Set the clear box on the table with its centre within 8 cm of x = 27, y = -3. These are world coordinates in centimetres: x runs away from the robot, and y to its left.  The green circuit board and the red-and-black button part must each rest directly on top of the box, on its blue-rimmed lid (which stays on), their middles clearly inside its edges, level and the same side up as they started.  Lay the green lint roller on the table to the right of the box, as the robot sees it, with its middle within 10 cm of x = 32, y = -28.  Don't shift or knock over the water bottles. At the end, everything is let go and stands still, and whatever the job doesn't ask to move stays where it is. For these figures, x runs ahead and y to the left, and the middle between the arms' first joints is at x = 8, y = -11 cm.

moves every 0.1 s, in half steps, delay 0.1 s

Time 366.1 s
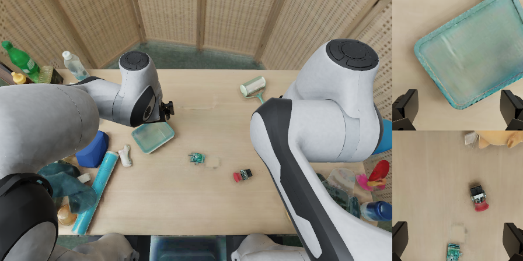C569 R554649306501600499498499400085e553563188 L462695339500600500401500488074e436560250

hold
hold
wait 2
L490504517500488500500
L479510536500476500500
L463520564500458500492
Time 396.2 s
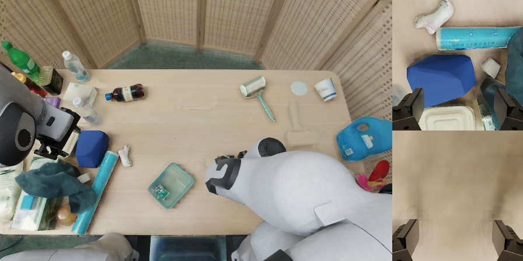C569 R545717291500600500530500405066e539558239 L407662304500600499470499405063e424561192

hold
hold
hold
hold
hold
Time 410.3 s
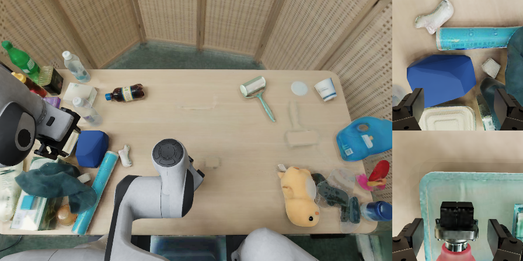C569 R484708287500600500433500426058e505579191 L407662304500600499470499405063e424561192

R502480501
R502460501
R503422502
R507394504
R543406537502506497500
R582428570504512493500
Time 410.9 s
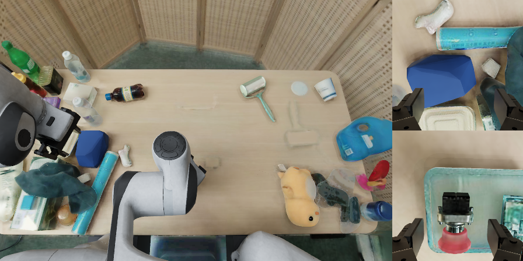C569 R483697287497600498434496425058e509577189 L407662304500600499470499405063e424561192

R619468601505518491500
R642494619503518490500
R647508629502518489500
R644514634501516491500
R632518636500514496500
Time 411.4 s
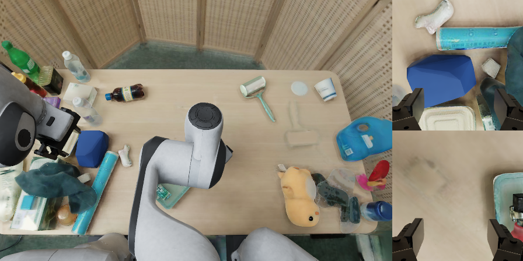C569 R505692304499600500426499432058e507574199 L407662304500600499470499405063e424561192

R617518637501514498500
R609516639499514502500
R607514643501514503500
R609514644500514504500
R610512645501514503500e547500675
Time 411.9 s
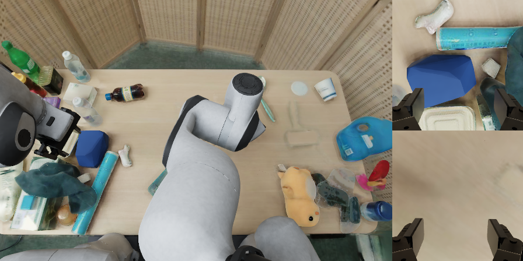C569 R532695325501600500419501441058e504572228 L407662304500600499470499405063e424561192

R615512645501512503500
R617512646502512501500
R617512641500512500500
R618514635499512497500
R608518618496512495500
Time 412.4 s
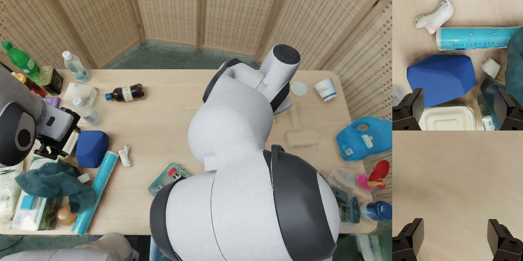C569 R556697352497600503413499451058e512575257 L407662304500600499470499405063e424561192

R599526601493510492500
R574534575492506491500
R554538559492504491500
R529536538492500491500
R516532525492500493500
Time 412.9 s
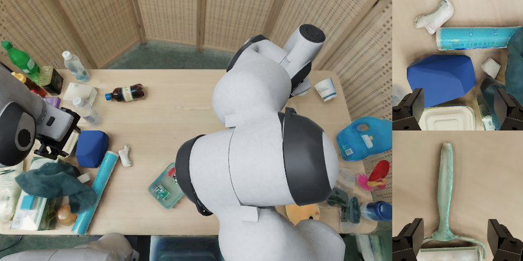C569 R570697364498600503410499456058e517580270 L407662304500600499470499405063e424561192

R507528516493500496500
R505524512
R506524510
R506522510
R507522511
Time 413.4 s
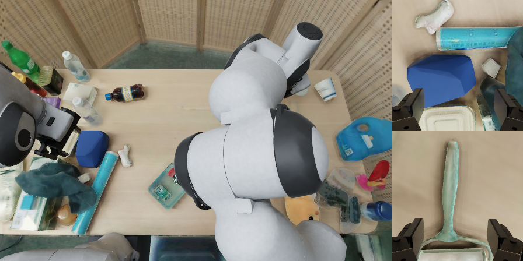C569 R570698365499600501411500455058e516583273 L407662304500600499470499405063e424561192

R507518508
R503510506
R500504504
R496496502
R496494500
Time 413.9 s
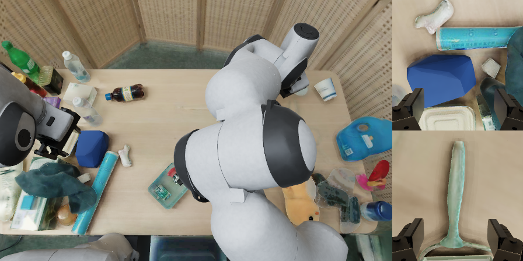C569 R572701367501600499411500455058e515586276 L407662304500600499470499405063e424561192

R497492498
R497494498
R498494496
R498494496
R498494496
R498494496
R496494495
R495494497
R495496497
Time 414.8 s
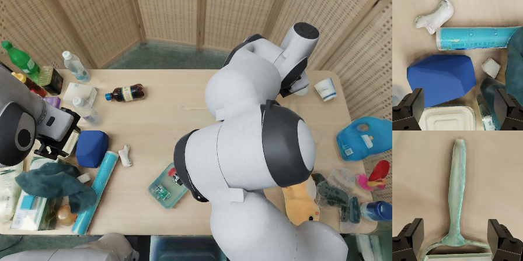C569 R572701367501600499410500456058e515587276 L407662304500600499470499405063e424561192

R496498495
R497500494
R500502493
R500502493
R499502495
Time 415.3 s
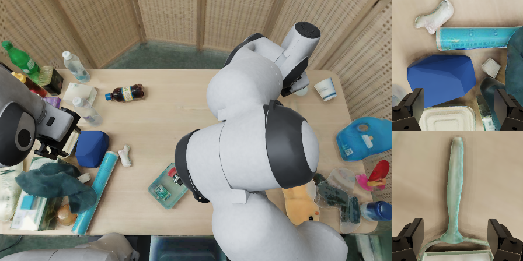C569 R571700367500600500410499456058e516586275 L407662304500600499470499405063e424561192

hold
hold
hold
R503498502
R504498500
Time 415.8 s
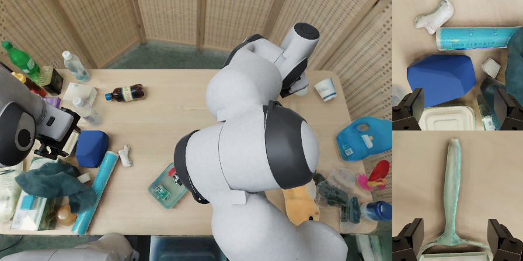C569 R571701366499600499410499456058e516586275 L407662304500600499470499405063e424561192

R504498500
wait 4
R505522496
R508544491501498498500
R508572491
R506592497
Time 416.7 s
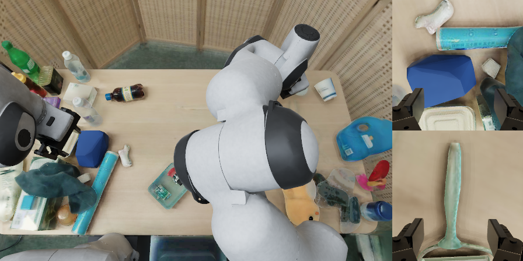C569 R571702365500600499410499456058e516586275 L407662304500600499470499405063e424561192

R510590503
R516580509
R521566512
R521554516
R517542519
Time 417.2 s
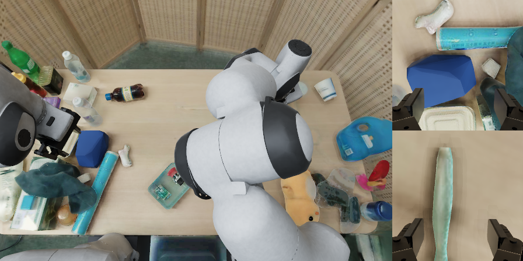C569 R570713363499600499410499456058e516589278 L407662304500600499470499405063e424561192

R516532521
R515526522
R515524522
R514522520
R513520514
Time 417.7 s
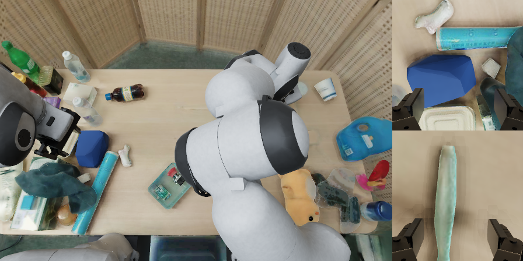C569 R571716364499600500410499456058e516591280 L407662304500600499470499405063e424561192

R507512508
R502506504
hold
R495492497
R495492497
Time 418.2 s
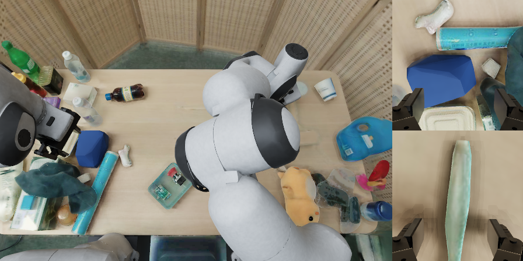C569 R573719365501600500411501455058e515595282 L407662304500600499470499405063e424561192

R496492495
R496492495
R496492495
R496492495
R496492495
R496492495
R496494495
R495496493
R498498492
R499500490
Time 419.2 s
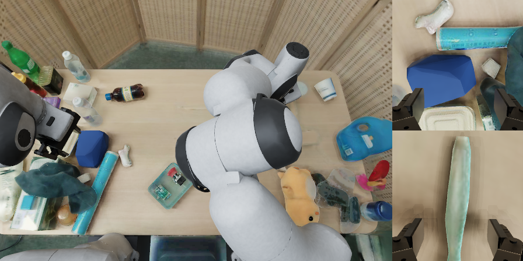C569 R572718366501600500411501455058e515594282 L407662304500600499470499405063e424561192

R498502492
R499502495
hold
hold
hold
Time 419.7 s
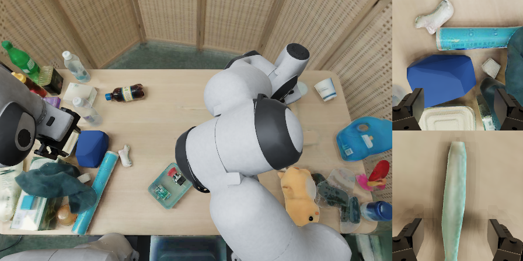C569 R572718365500600500411500455058e515593282 L407662304500600499470499405063e424561192

hold
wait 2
R502500501500498500460
R502500501500498500460
R500500500500498500460
R500500500500500500460
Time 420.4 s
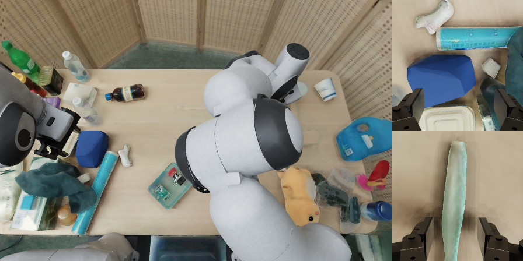C569 R572718365500600500411500455033e515593281 L407662304500600499470499405063e424561192

R500500500500500500474
R500500500500500500474
R500500500500500500474
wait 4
R500478500
R500456500
R487432474500484500490
R471416446500470500490
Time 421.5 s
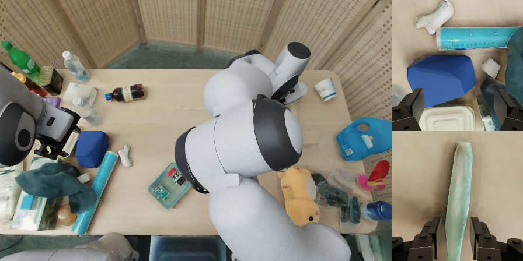C569 R573715365501600500411501454026e515592280 L407662304500600499470499405063e424561192

R445434395499446502490
R421458353498426503490
R410482323498412503490
R406494311499406502490e539382349
R407496310501404503490e561388346
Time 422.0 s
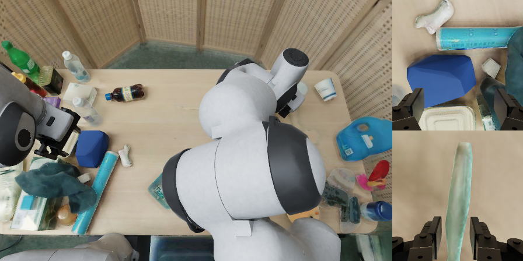C569 R563707347501600499435500424026e514578263 L407662304500600499470499405063e424561192

R408494315502404504490
R410494323501404505490
R408496331501404505490
R417506352501410505490e546460369
R429510371503414502490e525478385
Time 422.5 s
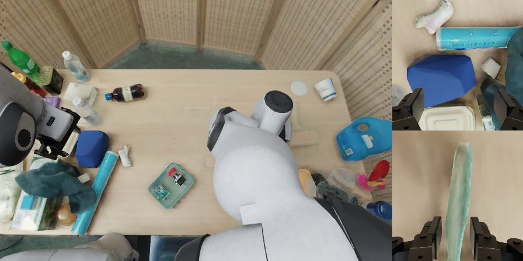C569 R546707311499600497492497400026e521563236 L407662304500600499470499405063e424561192

R450526411507436500490e526484443
R469536450510462499490
R489536491510484499490
R491532516510496503490
R488526528508500507490
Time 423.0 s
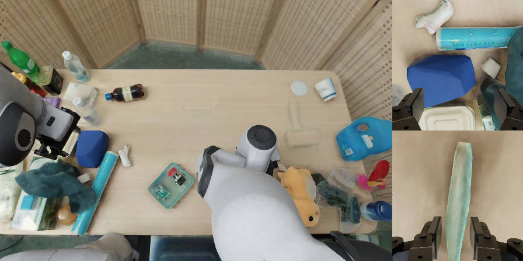C569 R541713295503600497521496402026e525560228 L407662304500600499470499405063e424561192

R488518532507502508490
R488514532507504508490
R487510534508504507490
R487502534509506505490e525500533
R485496533508506502490e513500517
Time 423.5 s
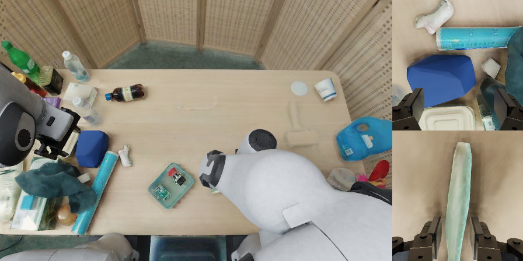C569 R541718294501600497523497403026e532559239 L407662304500600499470499405063e424561192

R500500500500500500490
hold
R500498500
R500496500
hold
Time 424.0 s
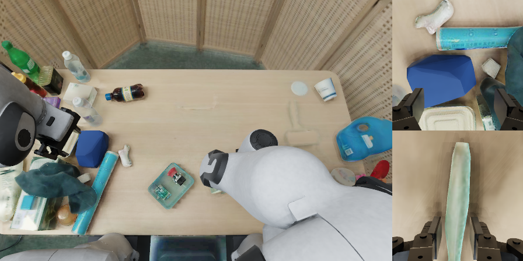C569 R541718294500600497522497403026e534559240 L407662304500600499470499405063e424561192

R498496503
R498496508
R498496511
R498496511
R497496510
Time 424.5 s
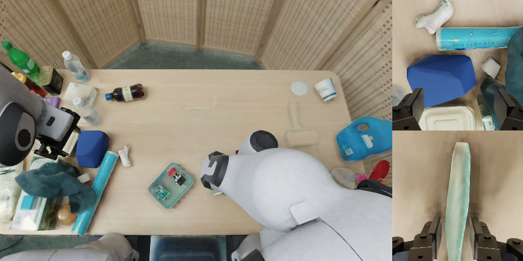C569 R541718293501600496523496403026e534559240 L407662304500600499470499405063e424561192

R495498509
R495498509
R496498507
R496498507
R496498507
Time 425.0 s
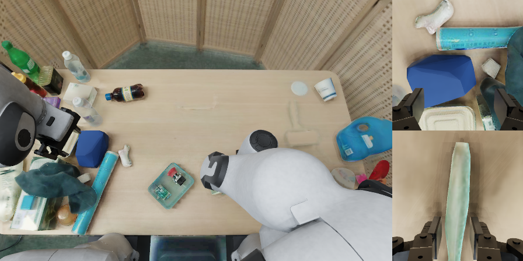C569 R541718294501600496522496403026e534559240 L407662304500600499470499405063e424561192

R497498505
R498500503
hold
hold
hold
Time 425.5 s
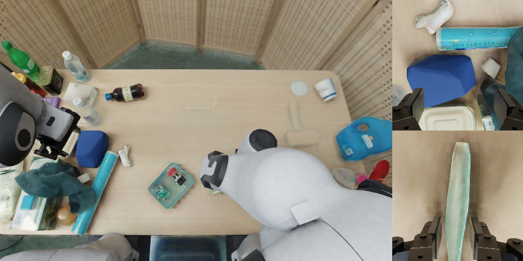C569 R541717294501600497522497403026e534559240 L407662304500600499470499405063e424561192

hold
hold
hold
hold
hold
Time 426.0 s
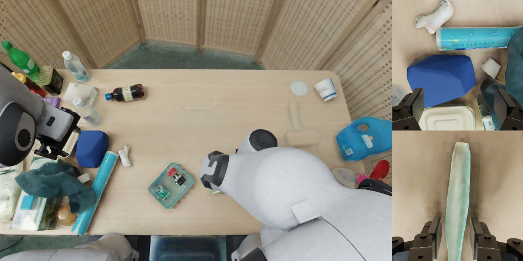C569 R541717294501600497522497402026e534559240 L407662304500600499470499405063e424561192

hold
hold
R500498500500500500534
R500498500500500500534
R500498500500500500534
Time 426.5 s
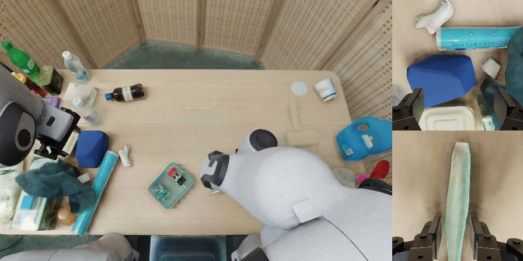C569 R541717295501600497522497402031e535559240 L407662304500600499470499405063e424561192

R500498500500500500525
R500498500500498500512
hold
hold
R501500498e481504493
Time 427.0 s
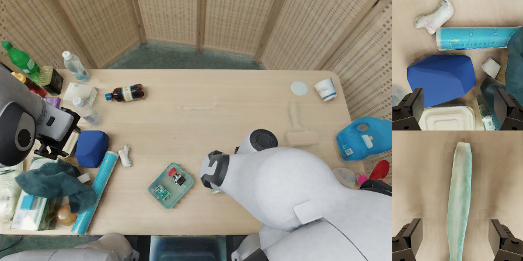C569 R541717295500600498522498402060e535559239 L407662304500600499470499405063e424561192

R502482504500500500500e462504462
R502466508500504500500
R503440523
R507420536504506493500
R518398561508506491500
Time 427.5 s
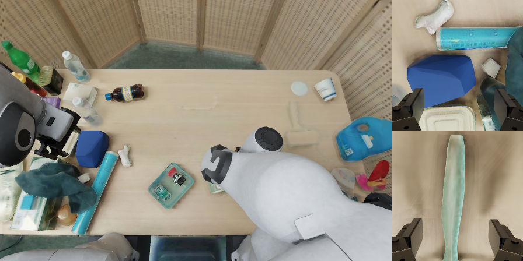C569 R539714294495600494520495402060e533559234 L407662304500600499470499405063e424561192

R529382574511506488500
R536372581511510488500
R538370582510510490500
R537382572508508491500
R534396561505508491500
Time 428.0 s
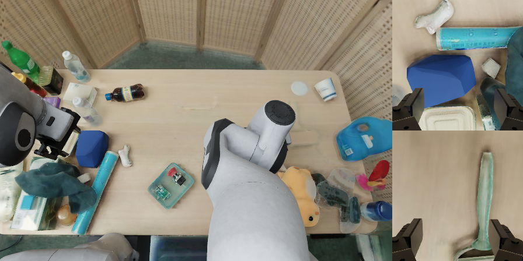C569 R542696307496600499516499401060e519563218 L407662304500600499470499405063e424561192

R530420545502508492500
R528440532500508493500
R522462517498508492500
R517476507498506492500
R513486501498506492500
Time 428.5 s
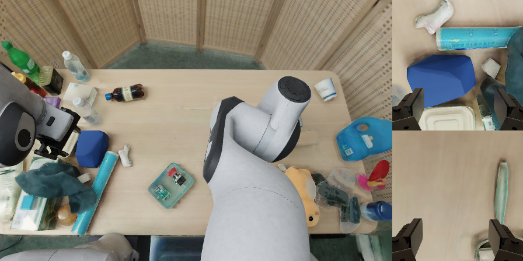C569 R545684315496600501514502401060e515565214 L407662304500600499470499405063e424561192

R513488498498504492500
R513488498498504492500
R513488498498504492500
R512488500498504492500
R509490501500504493500
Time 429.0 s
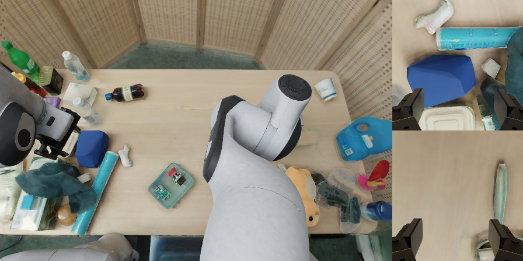C569 R546683315497600501513501401060e515565214 L407662304500600499470499405063e424561192

R504496500499502495500
hold
hold
hold
hold
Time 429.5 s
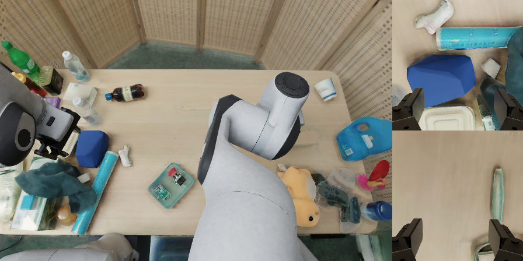C569 R547682314501600500512500401060e512567213 L407662304500600499470499405063e424561192

hold
hold
hold
hold
hold
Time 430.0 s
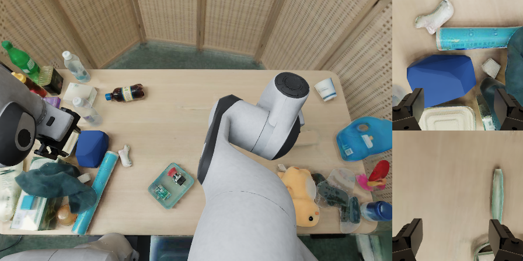C569 R547682314501600500511500401060e512567213 L407662304500600499470499405063e424561192

hold
hold
hold
hold
hold
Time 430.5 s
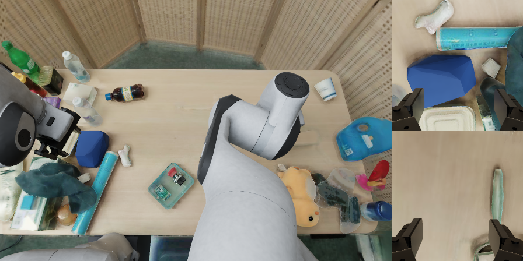C569 R547682314501600500511500401060e512567213 L407662304500600499470499405063e424561192

hold
hold
hold
hold
hold
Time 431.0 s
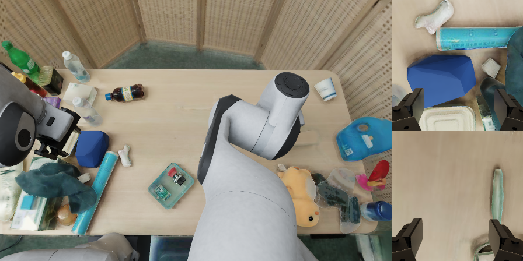C569 R547682314501600500511500401060e512567213 L407662304500600499470499405063e424561192

done
